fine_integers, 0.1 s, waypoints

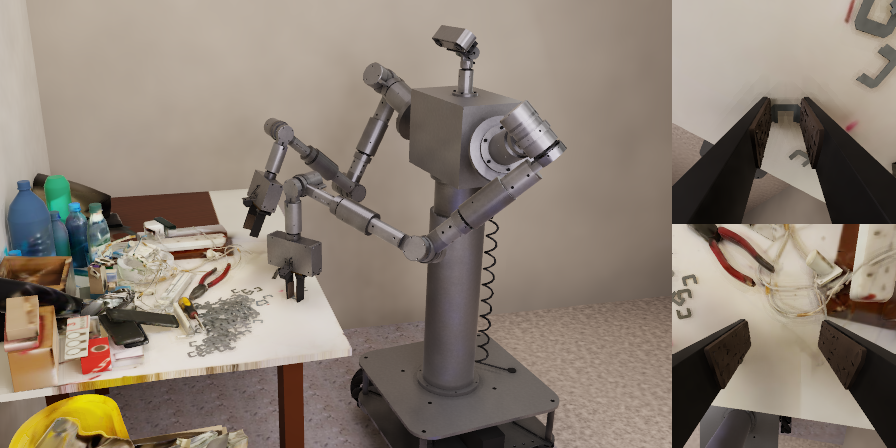R 497 -249 108, 37 2 -93, 4 -100 0, 61. L 451 32 14, 0 0 -100, 56 -83 0, 24. Camera 937 1677 839, -32 -88 -34, -94 34 0
49695,-24904,10839,-30751,-576,-5953,6061,45080,3230,1367,30047,9132,-77,2407

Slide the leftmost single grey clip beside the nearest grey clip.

49758,-24964,10917,-30720,-502,-5949,6004,44710,2857,1364,30062,9130,-80,1782
